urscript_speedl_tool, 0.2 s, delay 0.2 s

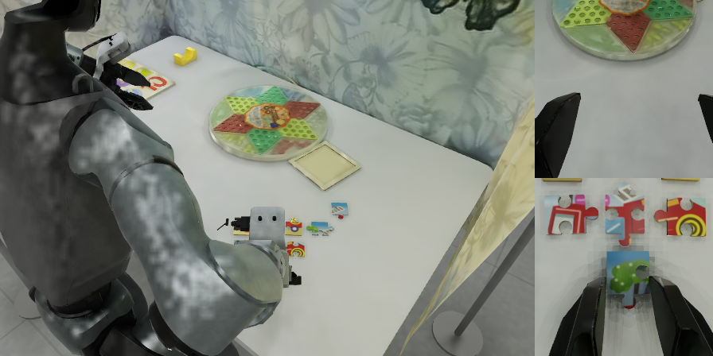R 2 560 368, 3 83 55, 100 0 -4, 28. L -242 452 707, 79 58 19, 25 -1 -97, 81. Camera 579, 0 70 72, 100 0 0

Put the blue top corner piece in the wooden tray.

speedl(in_tool([0.125, 0.041, 0.072, -0.22, 0.01, 0.31]), a=5) # right
rq_move(185) # right
speedl(in_tool([0.000, 0.000, 0.000, 0.00, 0.00, 0.00]), a=5) # left
rq_move(0) # left
